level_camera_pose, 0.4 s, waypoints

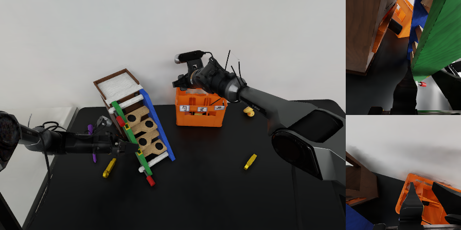R 36 439 548, -23 64 73, 95 0 30, 43. L -162 536 332, 85 48 22, 49 -56 -66, 51. Camera 628, -3 76 65, 100 4 0
R509610387477564573595500530043 L459634333585548522549444434051

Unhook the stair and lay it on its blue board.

L461631332586546523548444433010
